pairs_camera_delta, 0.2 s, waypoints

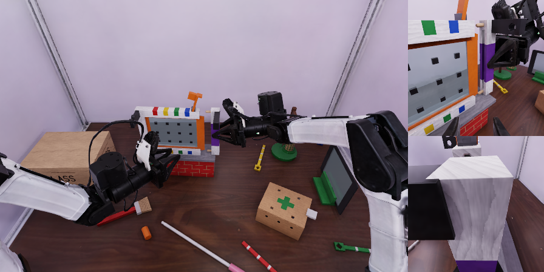R 40 -10 741, -96 12 24, 11 -63 77, 22. L -92 55 672, 70 -44 55, 71 44 -55, 34. Camera 663, -1 -77 -64

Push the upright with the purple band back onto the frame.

R: position x=-1 y=-3 z=-7 rotation rx=+0.4 ry=-1.8 rz=+0.0 grip=-22 | L: position x=+0 y=+0 z=+0 rotation rx=-0.1 ry=-0.2 rz=-0.2 grip=+1
